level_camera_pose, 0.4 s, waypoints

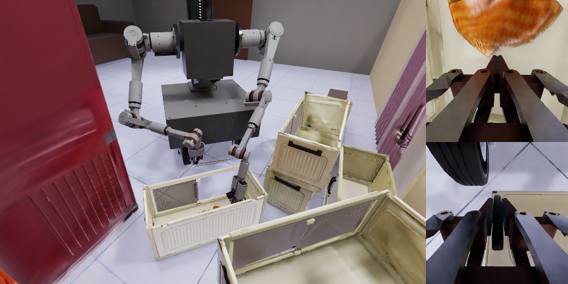R -106 806 966, -10 91 41, 97 0 24, 12. L 98 881 661, -17 96 -23, -35 16 92, 0. Camera 906, 0 56 83, 100 0 0
R474702492490591541597500524012 L525720415483596477465516592000

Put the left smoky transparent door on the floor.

R476714485490591541597500524000 L525720415483596478465515592000
